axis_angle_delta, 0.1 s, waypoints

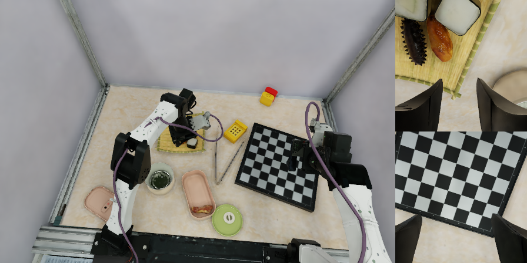R 287 -308 204, 64 1 -77, 1 -100 -1, 86. L 404 147 85, 3 -17 -99, -94 -34 3, 42. Camera -81 45 943, 53 2 -85, 8 -100 2

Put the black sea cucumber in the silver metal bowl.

right position: 0.0 0.0 0.0; rotation: 0.01 0.54 0.84 0.3
left position: 6.1 1.6 -1.7; rotation: -0.38 -0.92 -0.07 4.8; gripper: 4.3
